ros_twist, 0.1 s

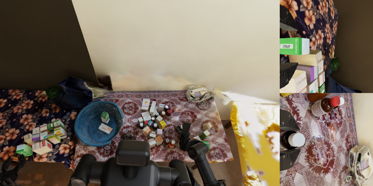R 410 -356 74, 71 -8 -70, -11 -99 0, 43. L 102 800 138, 88 29 -38, 31 -95 0, 73. Camera -114 -42 1305, 57 3 -82, 6 -100 1

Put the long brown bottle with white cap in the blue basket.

right_twist: {linear: {x: -0.001, y: 0.001, z: 0.128}, angular: {x: 0.00, y: 0.00, z: 0.00}}
right_gripper: {position: 0.000}
left_twist: {linear: {x: 0.000, y: 0.000, z: 0.000}, angular: {x: 0.00, y: 0.00, z: 0.00}}
left_gripper: {position: 0.073}
